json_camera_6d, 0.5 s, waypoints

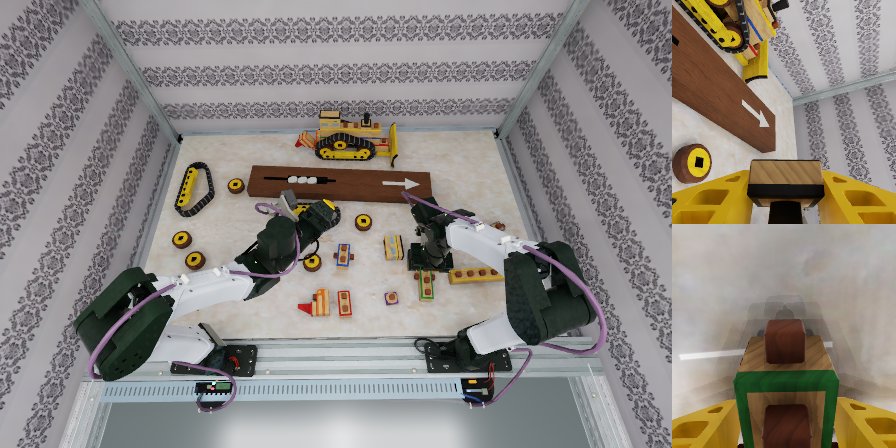R 241 119 882, 1 48 88, 100 5 -4, 46. L -24 -37 780, 55 -62 55, 38 -40 -83, 31. Camera 848, -1 -49 -87
{"right": {"position": [0.241, 0.119, 0.882], "rotation": [0.059, -0.877, 0.478, 0.998, 0.046, -0.040], "gripper": 0.046}, "left": {"position": [-0.024, -0.037, 0.780], "rotation": [-0.739, -0.673, -0.015, 0.383, -0.402, -0.832], "gripper": 0.031}}

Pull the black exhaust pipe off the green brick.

{"right": {"position": [0.241, 0.108, 0.859], "rotation": [0.054, -0.875, 0.482, 0.998, 0.040, -0.039], "gripper": 0.046}, "left": {"position": [-0.057, -0.061, 0.809], "rotation": [-0.530, -0.799, -0.283, 0.756, -0.294, -0.585], "gripper": 0.000}}
